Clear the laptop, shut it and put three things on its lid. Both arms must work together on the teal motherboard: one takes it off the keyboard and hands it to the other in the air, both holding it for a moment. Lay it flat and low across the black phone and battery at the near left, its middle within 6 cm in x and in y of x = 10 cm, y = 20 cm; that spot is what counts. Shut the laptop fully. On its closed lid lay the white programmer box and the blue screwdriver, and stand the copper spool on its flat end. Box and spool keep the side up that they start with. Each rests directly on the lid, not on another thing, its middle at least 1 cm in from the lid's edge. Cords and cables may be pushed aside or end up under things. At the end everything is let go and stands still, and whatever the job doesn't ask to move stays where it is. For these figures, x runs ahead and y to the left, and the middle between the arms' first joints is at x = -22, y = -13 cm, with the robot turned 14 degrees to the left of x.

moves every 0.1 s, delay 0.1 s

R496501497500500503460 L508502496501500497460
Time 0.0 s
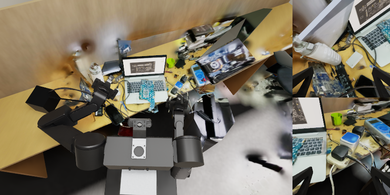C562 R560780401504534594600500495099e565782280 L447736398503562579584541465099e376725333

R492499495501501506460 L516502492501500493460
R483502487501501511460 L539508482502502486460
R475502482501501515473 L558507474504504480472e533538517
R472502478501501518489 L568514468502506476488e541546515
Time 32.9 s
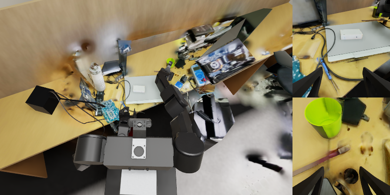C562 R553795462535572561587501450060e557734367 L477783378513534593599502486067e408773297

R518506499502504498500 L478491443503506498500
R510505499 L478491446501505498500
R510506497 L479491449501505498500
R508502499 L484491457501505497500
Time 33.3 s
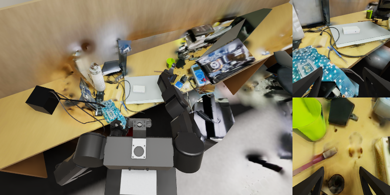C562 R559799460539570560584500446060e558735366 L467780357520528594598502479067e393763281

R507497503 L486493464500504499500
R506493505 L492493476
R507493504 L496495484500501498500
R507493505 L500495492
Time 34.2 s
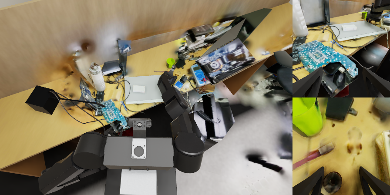C562 R559801459539570560584500446060e558737365 L461779344524526593597501475067e383753273

R505493504 L501497499
R503495503 L501498499
R502496502
R501497502
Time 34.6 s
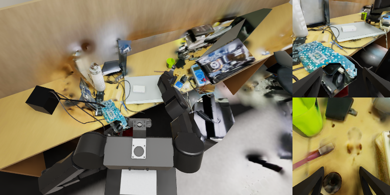C562 R559801459539570560584500446060e558737365 L461778343524526593597500475067e383753273

R500497502
R501497502
R500498502
hold
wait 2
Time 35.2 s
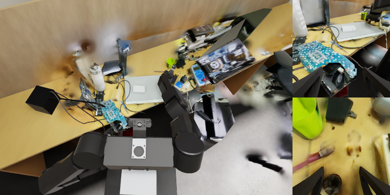C562 R559800460539570560584500445060e558736366 L461778343525526593597500475067e383753272

hold
R497501499
R494501499
R494501499
R492502499500499500494
R488502499500499500494
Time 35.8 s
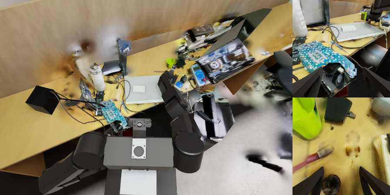C562 R560800459540569560584500445059e558736366 L461778343525526593597500475067e383753272

R487503498
R489503498499499501491
R493501499499500501491
R495500500500500500495
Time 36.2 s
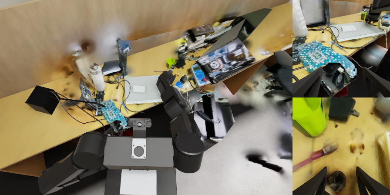C562 R557800459539569560584500446047e557736366 L461778343525526593597500475067e383753272

R495500500
R494500500
R495500500
R495499500
R495499500
R495500500
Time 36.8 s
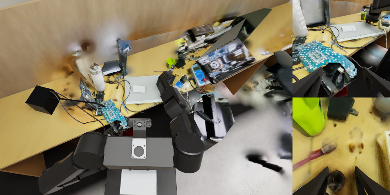C562 R558801459540570560584499445044e556736366 L461778343525526593597500475067e383753272

R495500500
R496500500
hold
hold
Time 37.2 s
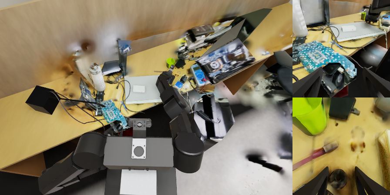C562 R557801459540570560584499445044e556736366 L461778343525526593597500475067e383753272

hold
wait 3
R500500500500500500470
R500500500500500500470
R501500500500500500484
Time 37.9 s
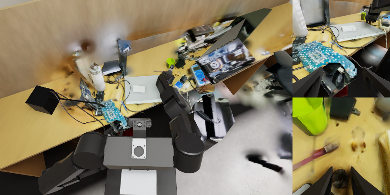C562 R556800459539569560584500446027e556736366 L461778343525526593597500475067e383753272

R500500500500500500491
R501500500500500500491
R500500500500500500491
R500494500
R500489500
R494475502
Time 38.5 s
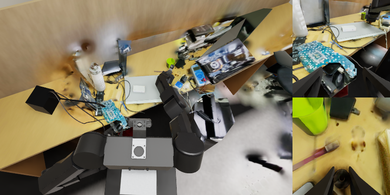C562 R555799459539570560584500445024e556736366 L461778343525526593597500475067e383753272

R495469498501498499490
R481473489502493499490
R465481480502490499490
R455496476501488500490
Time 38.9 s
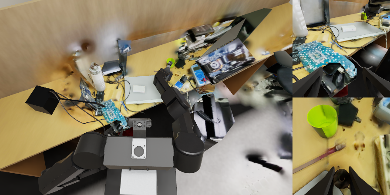C562 R549788456537570561585500448024e561738364 L461778343525526593597500475067e383753272

R460502479502489499490
R480511489501495499490
R494521495
R505524497
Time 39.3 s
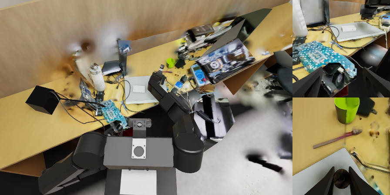C562 R536789451530568567591500458024e561743361 L461778343525526593597500475067e383753272

R502522495
R502516496
R503513498
R503511498
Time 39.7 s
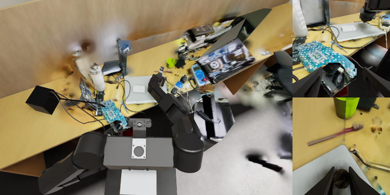C562 R536794450531568566591500458024e560745360 L461778343525526593597500475067e383753272

R502511497
R501509497
R501507497
R502506497
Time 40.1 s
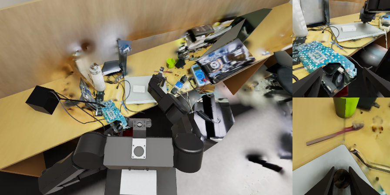C562 R536795450531568566591500458024e559745360 L461778343525526593597500475067e383753272

R502506497
R502505497
R501504498
hold
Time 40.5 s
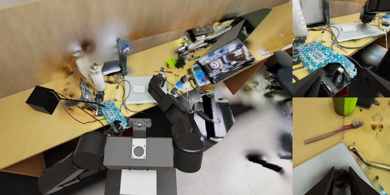C562 R537797450531569565590499457024e559745360 L461778343525526593597500475067e383753272

hold
hold
hold
R500499500500499500519
R500500500500499500519
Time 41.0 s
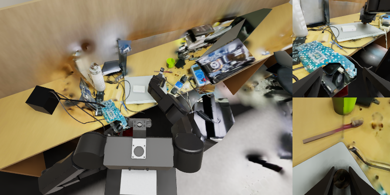C562 R537797450531569565590499457026e559745360 L461778343525526593597500475067e383753272

R501499501501500500513
hold
hold
hold
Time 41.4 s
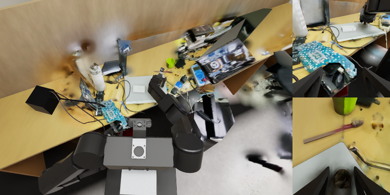C562 R537797450531569565591499458041e559745360 L461778343525526593597500475067e383753272

R500494497
R498489494
R491473490
R493463485502498498500
R482464476501490499500
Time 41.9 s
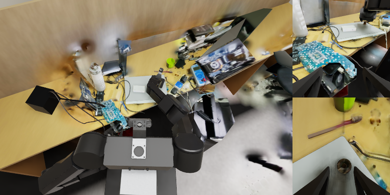C562 R534793444531572562590500456041e561745359 L461778343525526593597500475067e383753272

R469471467500484499500
R461474460500480499500
R457480455498478500500
R457482454498477499500e511498498
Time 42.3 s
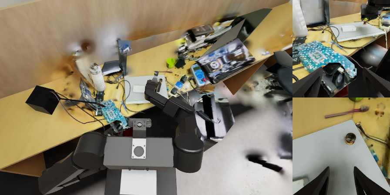C562 R522786428518576562597498474041e569743359 L461778343525526593597500475067e383753272

R459484454498477499500e506500498
R459493449496479501479
R461500446495480500479
R462500448496481500491
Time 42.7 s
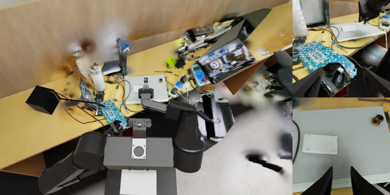C562 R505782409500580560600497504024e570743359 L461778343525526593597500475067e383753272

R460502449497482500500
R459505447497482500500e481511496
R454505444496481501500e475514495
R456508445495483501500
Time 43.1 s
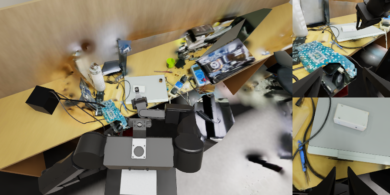C562 R491784390488584553596497526020e566744359 L461778343525526593597500475067e383753272

R460507451496484500500
R471508472498489500500
R482512489500494501500
R494512500
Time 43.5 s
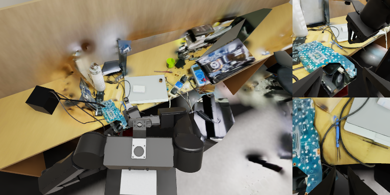C562 R477788374478586545590500544020e557749358 L461778343525526593597500475067e383753272

R499510504
R498503505
R499500504
R498500502
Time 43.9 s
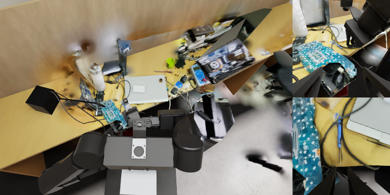C562 R477791375478587545590500544020e557751356 L461778343525526593597500475067e383753272

R498500501
R498500501
R498500501
hold
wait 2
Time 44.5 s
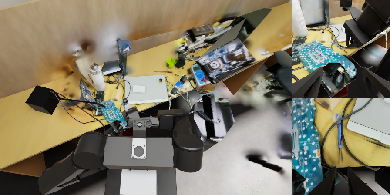C562 R476791375478587545590500544020e557751355 L461778343525526593597500475067e383753272

hold
R497505502
R496511505
R496517506
R497518507
R497515507
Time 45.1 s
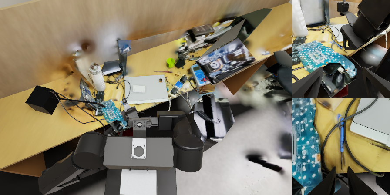C562 R474795377477586545589500545020e556753354 L461778343525526593597500475067e383753272

R497512505
R498508503
R499507503
R500507503
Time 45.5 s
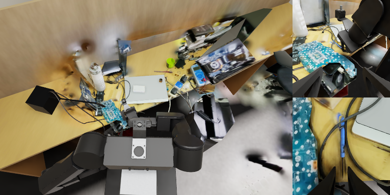C562 R473799379478586545590500544020e554755352 L461778343525526593597500475067e383753272

R500507503
R499507503
R499506503
R500504502
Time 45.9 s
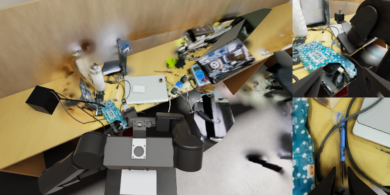C562 R472801380478586545590500545020e554756351 L461778343525526593597500475067e383753272

R501505501
R501505501
R501505500
R502505500
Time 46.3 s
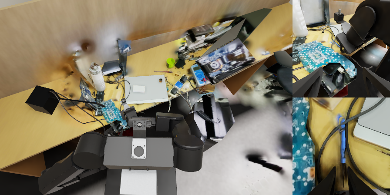C562 R472801381477586546590500545020e554756351 L461778343525526593597500475067e383753272

R502505500
R502505500
R502505499
R502505499
R502505499
R502505499499501499480
R502505499499501499480
R504505500499501498494
R505504501499501498495
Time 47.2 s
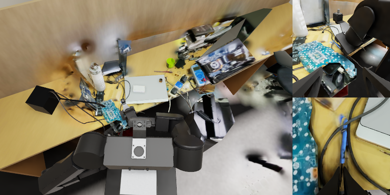C562 R471801380477586545589501545006e553757351 L461778343525526593597500475067e383753272

R505504502500501499495
R505504502500501499495
R505503499
R505501495
R507498488
R509495480
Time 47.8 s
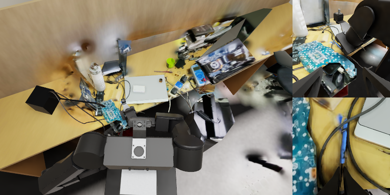C562 R471801380478586546590501543006e553757351 L461778343525526593597500475067e383753272

R508486481
R506475487
R504463501502498501495
R505454516504499502495
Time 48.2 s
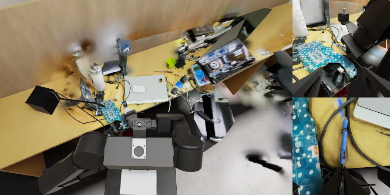C562 R475798372480589542591501542006e555755352 L461778343525526593597500475067e383753272

R520465535505503502495
R533481544504506502495
R546493550501510500495
R547495553501511500495
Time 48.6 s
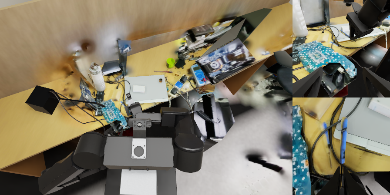C562 R483789384481588544593501538006e562748357 L461778343525526593597500475067e383753272

R545493556503511500495
R547492557503511500495
R548493556502511500495
R549493556502511499495
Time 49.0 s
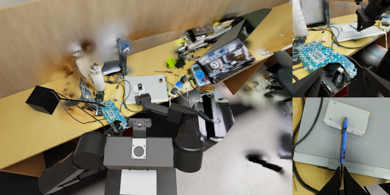C562 R500790403487588546597501526006e573746356 L461778343525526593597500475067e383753272

R543496550502510499495
R538498544503509499495e509497499
R523509526502506500495e503505495
R513517513502504500495
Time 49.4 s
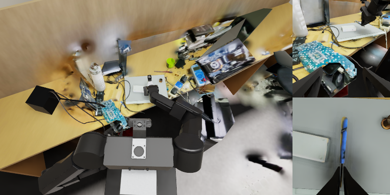C562 R514790421492587549599501514006e578744355 L461778343525526593597500475067e383753272

R503520499
R501514498
R498503502
R496500502
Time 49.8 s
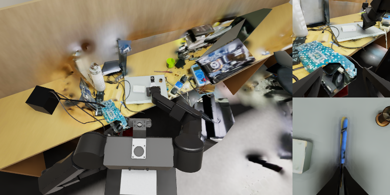C562 R519798422496587549599499511006e579747353 L461778343525526593597500475067e383753272

R494499501
R494499500
R494499499
R495499498
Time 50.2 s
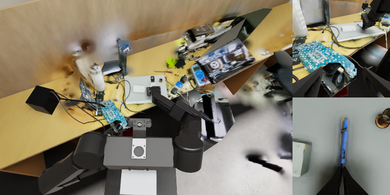C562 R519798423495587550599499511006e578747353 L461778343525526593597500475067e383753272

R495499498
R495499498
R495499498
R495499498
R495499498
R495499498
R496500498500499500521
R496500499500499500521
R497499499500499500516
R497499499
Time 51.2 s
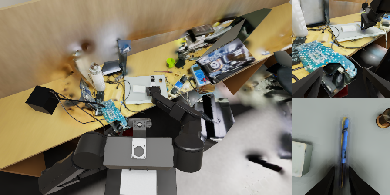C562 R518798423495587550599499511024e578747353 L461778343525526593597500475067e383753272

hold
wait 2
R500493499
R501487496
R502471493
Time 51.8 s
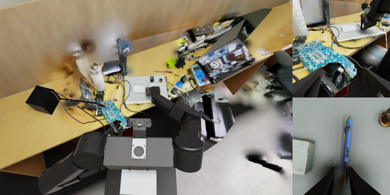C562 R517798421494587548599500512025e578747353 L461778343525526593597500475067e383753272

R505458491
R522452493507501500500
R538455492510503501500
R545470488508504500500
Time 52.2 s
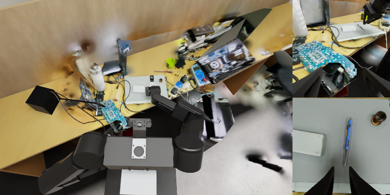C562 R519785416494586551599501511025e583743353 L461778343525526593597500475067e383753272

R541478488508504500500
R528486491505503501500e523502482
R521489495503503501500e516502486
R513492501503503501500
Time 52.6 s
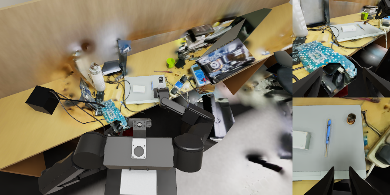C562 R531779411495582557600500508025e595742347 L461778343525526593597500475067e383753272

R510493503503502500500
R510495503
R510495504
R510495504
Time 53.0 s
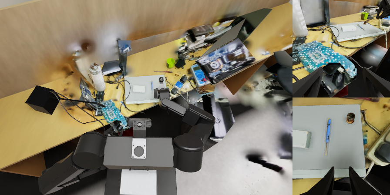C562 R531778410495582557600501508025e596743346 L461778343525526593597500475067e383753272

R510495504
R507497503
R503497502
R501498501
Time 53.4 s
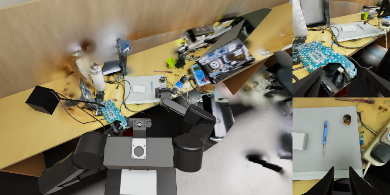C562 R533778411496581558600501506025e597742345 L461778343525526593597500475067e383753272

R501498501
R501499501
hold
hold
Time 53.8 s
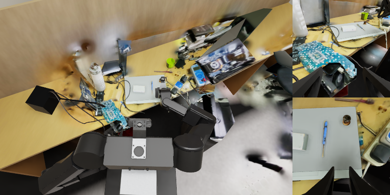C562 R533777411496581558600501506025e597742345 L461778343525526593597500475067e383753272

hold
hold
hold
hold
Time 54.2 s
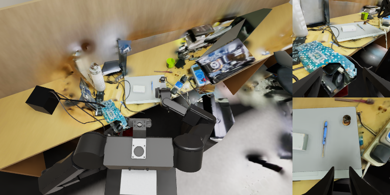C562 R533777411496581558600501506025e597742345 L461778343525526593597500475067e383753272

hold
hold
hold
hold
